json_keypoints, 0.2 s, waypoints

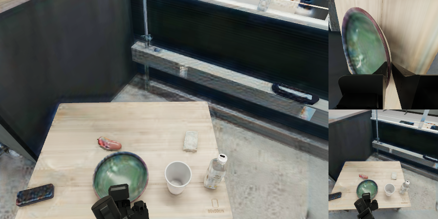R 331 148 65, 67 7 -74, -73 -7 -68, 5. Camera 99 37 841, 65 -6 -76, -7 -100 3
{"arm": {"points": [250.6, 139.9, 153.5, 340.7, 148.9, 73.7, 322.3, 147.2, 56.7]}}

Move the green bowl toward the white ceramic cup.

{"arm": {"points": [246.3, 135.7, 150.4, 334.5, 143.7, 68.8, 319.8, 142.4, 55.3]}}
